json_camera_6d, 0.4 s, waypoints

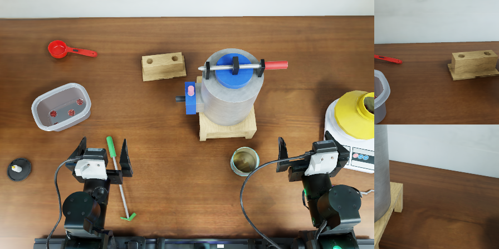R 270 34 724, -7 -87 48, 99 -14 -10, 95. L -198 46 747, 3 -89 46, 100 2 -2, 95. Camera 898, -1 -35 -94
{"right": {"position": [0.270, 0.034, 0.724], "rotation": [-0.154, -0.468, -0.870, 0.986, -0.135, -0.102], "gripper": 0.095}, "left": {"position": [-0.198, 0.046, 0.747], "rotation": [-0.006, -0.462, -0.887, 1.000, 0.021, -0.018], "gripper": 0.095}}

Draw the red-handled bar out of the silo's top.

{"right": {"position": [0.250, -0.013, 0.679], "rotation": [-0.649, -0.226, -0.726, 0.742, -0.397, -0.540], "gripper": 0.055}, "left": {"position": [-0.198, 0.046, 0.747], "rotation": [-0.006, -0.462, -0.887, 1.000, 0.021, -0.018], "gripper": 0.095}}
